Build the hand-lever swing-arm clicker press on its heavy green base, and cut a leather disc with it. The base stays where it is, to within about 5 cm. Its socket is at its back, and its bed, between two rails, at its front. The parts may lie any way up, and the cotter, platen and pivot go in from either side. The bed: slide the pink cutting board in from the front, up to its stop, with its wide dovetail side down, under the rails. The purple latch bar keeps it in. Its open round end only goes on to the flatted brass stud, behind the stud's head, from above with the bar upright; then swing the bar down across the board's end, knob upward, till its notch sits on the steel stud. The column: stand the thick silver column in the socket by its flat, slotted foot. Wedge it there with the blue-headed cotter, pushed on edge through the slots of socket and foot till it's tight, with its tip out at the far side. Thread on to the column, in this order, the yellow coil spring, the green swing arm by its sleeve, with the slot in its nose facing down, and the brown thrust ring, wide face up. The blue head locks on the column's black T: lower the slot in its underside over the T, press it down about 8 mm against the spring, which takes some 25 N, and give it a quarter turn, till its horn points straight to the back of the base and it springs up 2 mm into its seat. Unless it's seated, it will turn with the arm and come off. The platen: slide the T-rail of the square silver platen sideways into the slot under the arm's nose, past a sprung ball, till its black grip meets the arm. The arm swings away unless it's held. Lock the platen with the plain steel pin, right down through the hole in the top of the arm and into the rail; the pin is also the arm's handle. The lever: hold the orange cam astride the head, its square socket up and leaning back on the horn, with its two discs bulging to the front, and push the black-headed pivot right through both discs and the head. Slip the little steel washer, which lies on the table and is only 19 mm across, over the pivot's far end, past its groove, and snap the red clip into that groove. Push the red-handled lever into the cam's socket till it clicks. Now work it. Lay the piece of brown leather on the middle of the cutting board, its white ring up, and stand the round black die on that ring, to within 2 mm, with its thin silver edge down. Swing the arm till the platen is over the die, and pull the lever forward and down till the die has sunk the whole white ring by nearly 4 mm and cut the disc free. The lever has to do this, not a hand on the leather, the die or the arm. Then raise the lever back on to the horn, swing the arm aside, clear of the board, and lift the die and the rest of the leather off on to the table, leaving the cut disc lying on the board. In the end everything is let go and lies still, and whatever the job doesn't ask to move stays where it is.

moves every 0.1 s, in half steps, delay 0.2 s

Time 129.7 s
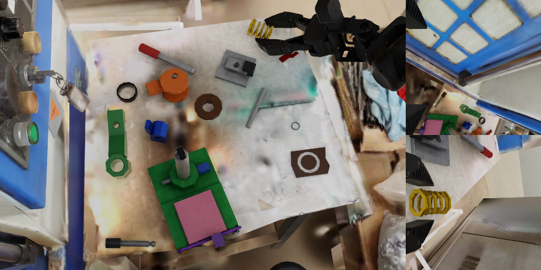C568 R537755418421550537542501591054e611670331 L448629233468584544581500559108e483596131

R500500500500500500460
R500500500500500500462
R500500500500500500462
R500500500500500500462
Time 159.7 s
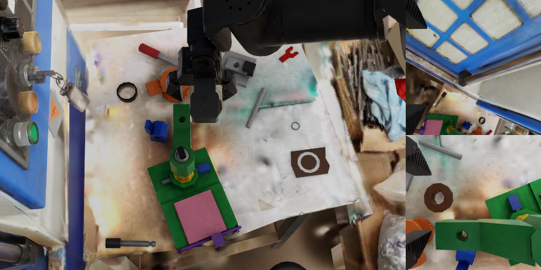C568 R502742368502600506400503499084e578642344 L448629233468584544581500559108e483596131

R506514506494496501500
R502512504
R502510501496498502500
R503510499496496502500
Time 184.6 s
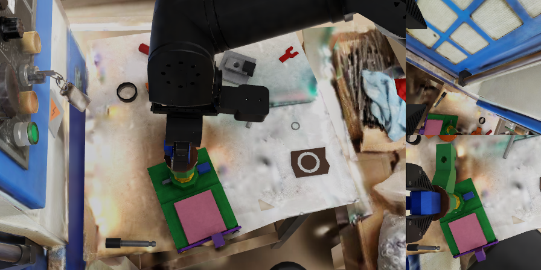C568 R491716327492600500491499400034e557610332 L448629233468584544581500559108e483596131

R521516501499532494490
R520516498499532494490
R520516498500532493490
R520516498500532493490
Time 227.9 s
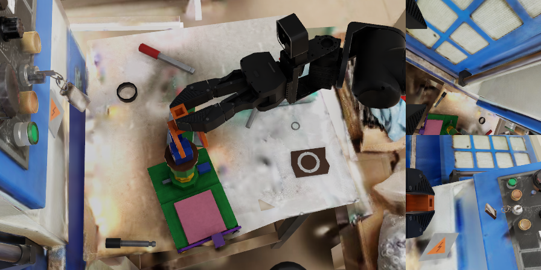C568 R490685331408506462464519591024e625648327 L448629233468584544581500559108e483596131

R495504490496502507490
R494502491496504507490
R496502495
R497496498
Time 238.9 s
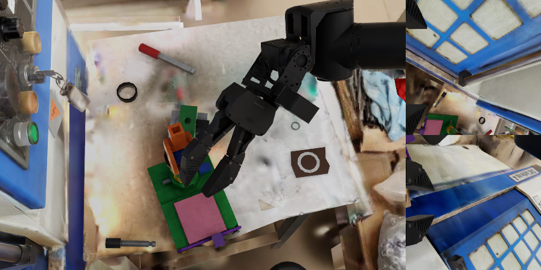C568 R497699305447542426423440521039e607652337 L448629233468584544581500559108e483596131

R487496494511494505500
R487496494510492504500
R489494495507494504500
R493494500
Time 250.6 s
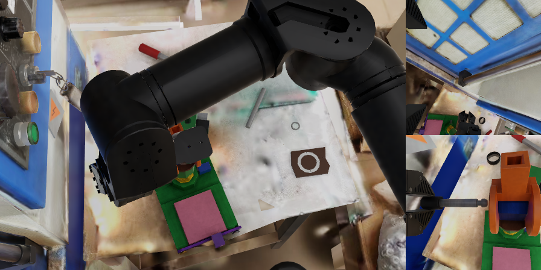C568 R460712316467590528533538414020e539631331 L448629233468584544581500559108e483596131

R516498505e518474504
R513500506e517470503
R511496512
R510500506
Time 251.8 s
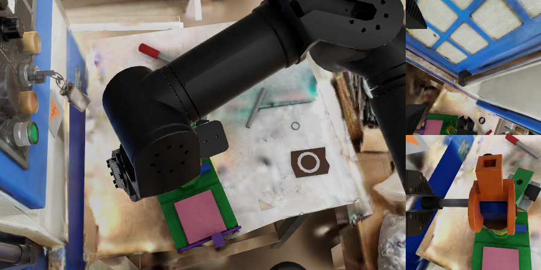C568 R466712318467590528533539414020e544624332 L448629233468584544581500559108e483596131

hold
R510500504
R518500509
R524502510
R525502509
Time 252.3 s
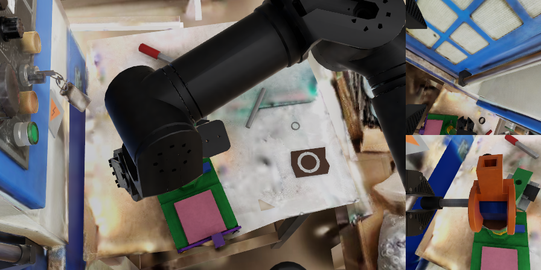C568 R467712319466590528533539414020e546624333 L448629233468584544581500559108e483596131

R521500508
R517500506e518484504
R517500506e518482502
R519500507
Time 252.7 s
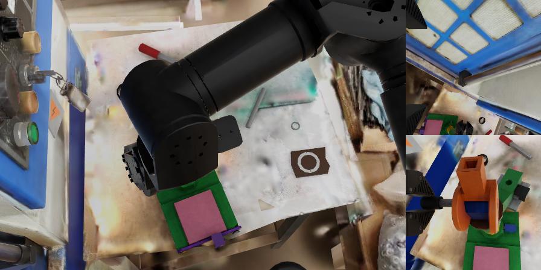C568 R472712320466590528533539414020e550624335 L448629233468584544581500559108e483596131

R516500508
R516500508
R516500508
R516500508
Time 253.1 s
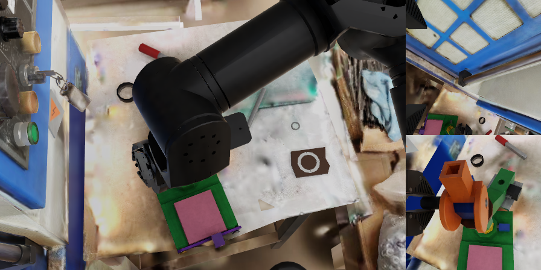C568 R475712321467590528533539414020e553622336 L448629233468584544581500559108e483596131

R510500506
R511500505
R511500505e513488501
R513500506e514486500
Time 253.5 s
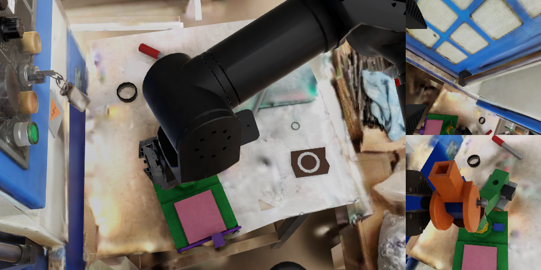C568 R478712322467590528533539414020e556622337 L448629233468584544581500559108e483596131

R512500507
R507500504
hold
hold
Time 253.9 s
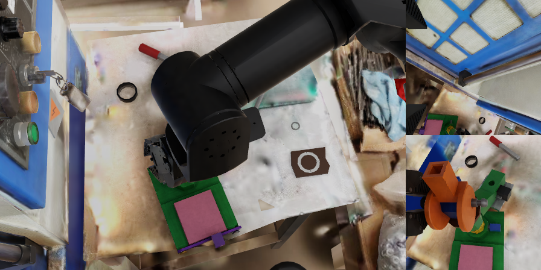C568 R480712323466590528533539414020e558621337 L448629233468584544581500559108e483596131

hold
R502500501500500500514
R502500501500500500510
R502500501500500500507
hold
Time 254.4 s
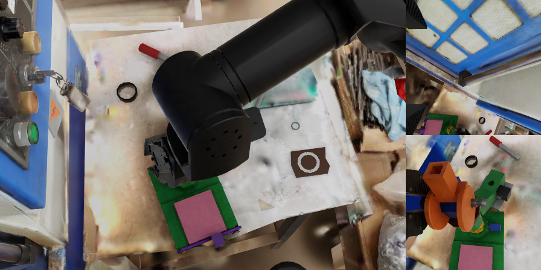C568 R480712323466590528533539414027e558621337 L448629233468584544581500559108e483596131

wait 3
R498498499
R499496497
R497478489
R498460480
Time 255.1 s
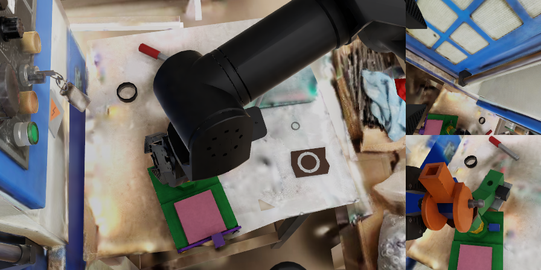C568 R480712323466590528533539414028e558620337 L448629233468584544581500559108e483596131

R496450481
R493446481
R491464487
R490482496
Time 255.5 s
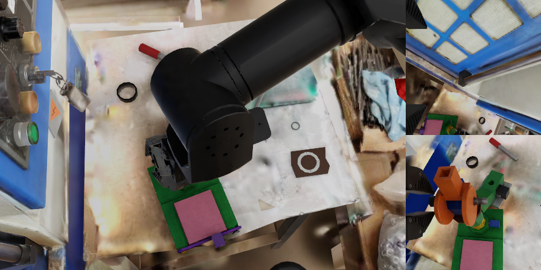C568 R481704319468590528533538414028e558616335 L448629233468584544581500559108e483596131

R494494499
R495494497
R495494497
R494494499
R495494497
R493494496
R492494497
R494494499
R495496497
R495496497
R495494497
R518484486500510507500
R545474474502518515500
R558476475503520514500
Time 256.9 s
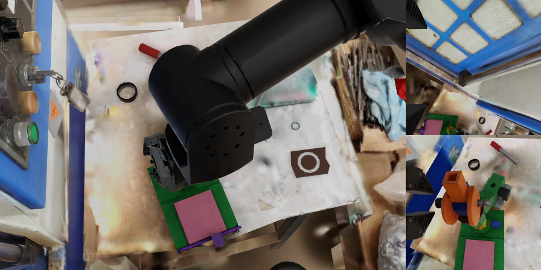C568 R482701318466589529529540413028e561613335 L448629233468584544581500559108e483596131

R559486489500526514500
R556490505498532515500
R554498515496536514500
R547500520493536515500e568536516
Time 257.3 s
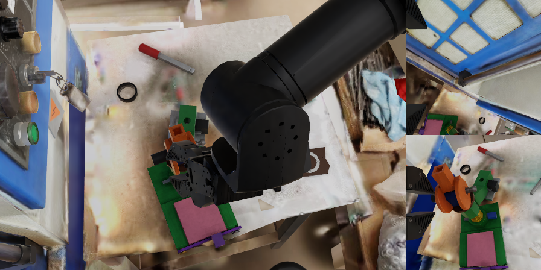C568 R494697315463585537507542410028e573612336 L448629233468584544581500559108e483596131

R543506522493534512505e566544515
R538508522493534512505
R537510523493536512500
R541514528492538509500
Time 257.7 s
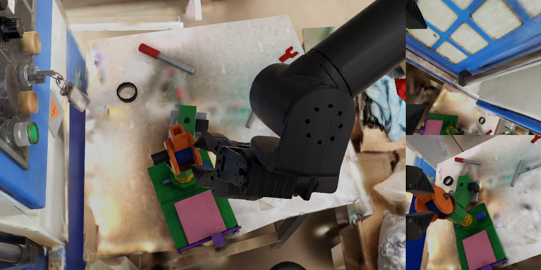C568 R502697321464583544480539410031e587619339 L448629233468584544581500559108e483596131

R541522528491538506500
R539526529492538505500
R537536531494538499500
R535544531496538495500
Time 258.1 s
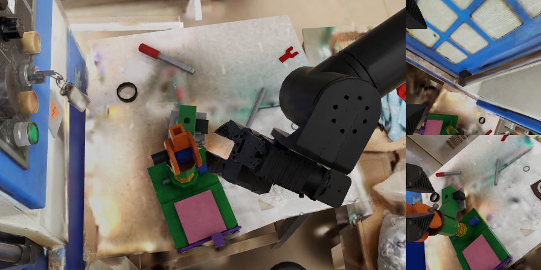C568 R510701327473583548453532418033e595625339 L448629233468584544581500559108e483596131

R530550531495540497500
R526554533496540500500
R525554532496540502500
R521552530497540505500
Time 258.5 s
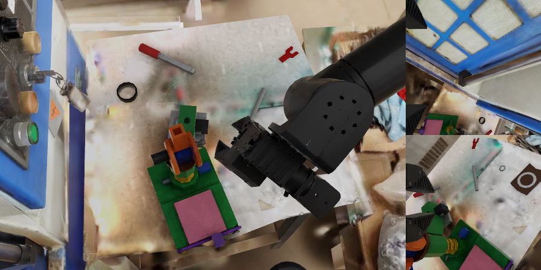C568 R516709334487584552432531434033e597630340 L448629233468584544581500559108e483596131

R520550529499538506500
R519550526499538506500
R519548526497538508500
R516548527499538509500
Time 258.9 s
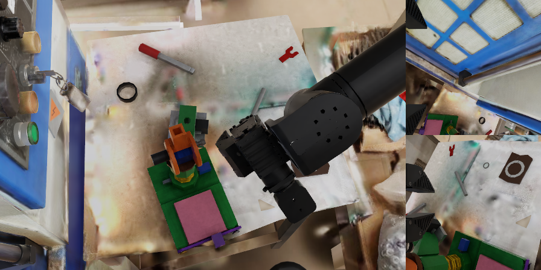C568 R519719340498585553414526455033e597636341 L448629233468584544581500559108e483596131

R516548527500538512500
R516548524500538512500
R516548524499538509500e478512505
R515548526499536509500e472512506
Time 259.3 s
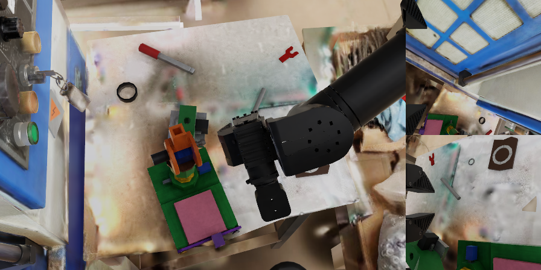C568 R522728346505585553403517481033e595640342 L448629233468584544581500559108e483596131

R515546526501536510500
R515548526500538512500
R512544522501534510500
R507534519501528510500
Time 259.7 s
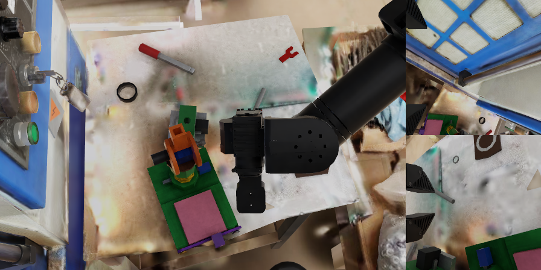C568 R525737351512586550401509509033e591644343 L448629233468584544581500559108e483596131

R501524517501522510500
R500512512500512504500
R496510510500510504500e485500502
R494510510501512506500e483500501
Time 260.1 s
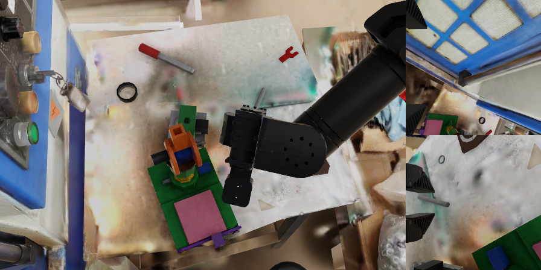C568 R527743354516586548403505524033e588648343 L448629233468584544581500559108e483596131

R501510510502512504500
R503514507501510503500
R499510509500510504500
R496508510501510506500
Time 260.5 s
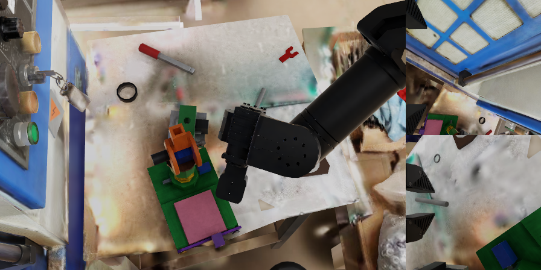C568 R527745356518586547405502532033e586649343 L448629233468584544581500559108e483596131

R496508510501510506500
R494504506501506503500
R492498505
R493496503
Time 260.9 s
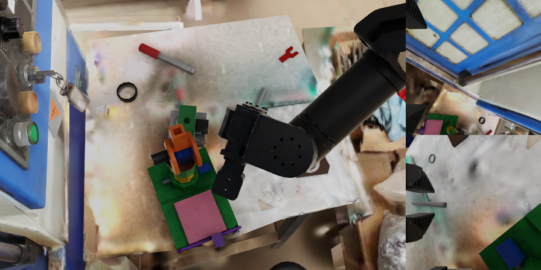C568 R528747357519587546407500537033e586650343 L448629233468584544581500559108e483596131

R494496501
R494498501
R494498501
R494496501
R493496503
R493496503
R493496503
R493496503
R493496503
R496498502
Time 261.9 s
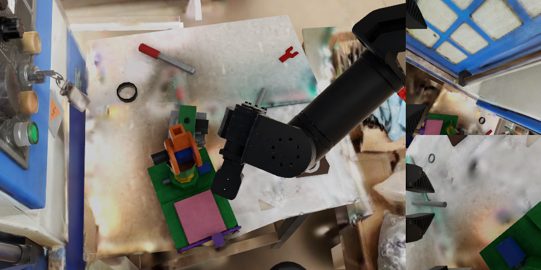C568 R527747357519587546407500538033e585651343 L448629233468584544581500559108e483596131

hold
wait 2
R503516507500502500491
R506528513500504500491
R508530514500504500493
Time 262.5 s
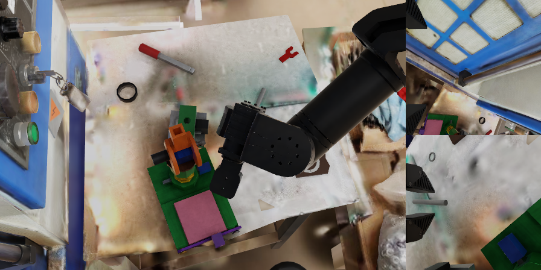C568 R527748358518587546408499538031e585651343 L448629233468584544581500559108e483596131

R506522513
R504518509
R505514508498502499500
R504512505
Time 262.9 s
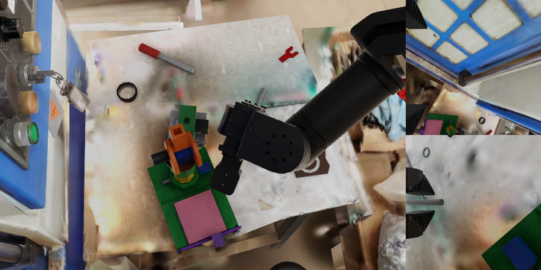C568 R528753361519587546408499540025e585653343 L448629233468584544581500559108e483596131

R501510506
R503512507
R501510506
R502508504
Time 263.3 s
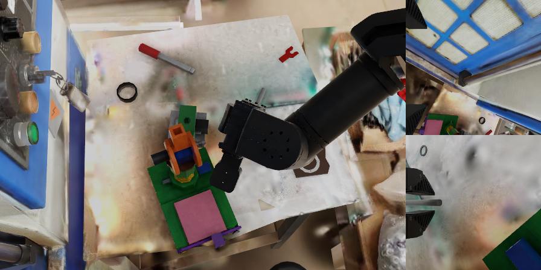C568 R529755362520587545409500540024e585654343 L448629233468584544581500559108e483596131

R501506503
hold
hold
hold
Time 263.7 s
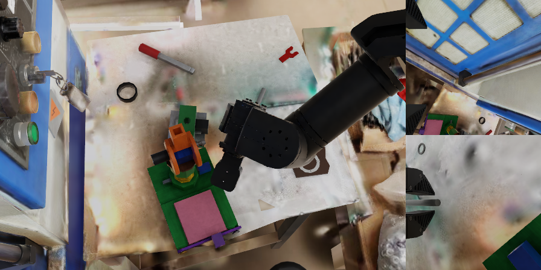C568 R529756363520587545409500541024e585655342 L448629233468584544581500559108e483596131

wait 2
R500500500500500500476
R500500500500500500476
R500500500500500500485
R500500500500500500491
